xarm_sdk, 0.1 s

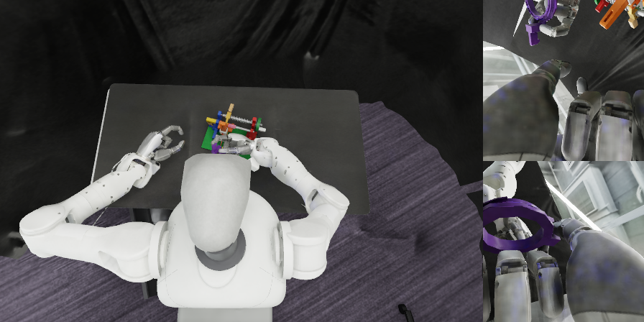R 352 24 228, -51 69 52, -57 -72 39, 13, tips -35 -88 192, -34 -108 192, -17 -77 100, 3 -78 93, 23 -84 83. L 398 156 228, 25 -93 -28, 95 18 25, 21, tips -43 80 196, -41 109 196, -20 75 101, 1 77 96, 18 80 85. Camera -9 -42 1240, 30 -2 -95, -2 -100 1
right.set_servo_cartesian([352.2, 24.4, 228.1, 37.0, 49.7, 171.4])
right.set_gripper_position(114)
right.move_thumb(-35.2, -88.1, 192.5)
right.move_index(-34.0, -107.8, 192.4)
right.move_middle(-17.2, -77.3, 99.8)
right.move_ring(2.7, -78.4, 93.2)
right.move_little(22.6, -83.7, 83.4)
left.set_servo_cartesian([397.9, 156.1, 227.9, 138.6, 68.3, 61.5])
left.set_gripper_position(182)
left.move_thumb(-42.9, 80.1, 195.8)
left.move_index(-41.4, 109.0, 196.1)
left.move_middle(-19.7, 75.0, 100.6)
left.move_ring(0.8, 77.0, 95.6)
left.move_little(18.1, 80.3, 85.4)

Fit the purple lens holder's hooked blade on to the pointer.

right.set_servo_cartesian([358.2, 27.1, 235.2, 34.6, 46.0, 169.1])
right.set_gripper_position(0)
left.set_servo_cartesian([390.2, 145.3, 232.0, 135.1, 65.4, 56.3])
left.set_gripper_position(185)
left.move_ring(0.8, 76.9, 95.7)
left.move_little(18.0, 80.4, 85.3)
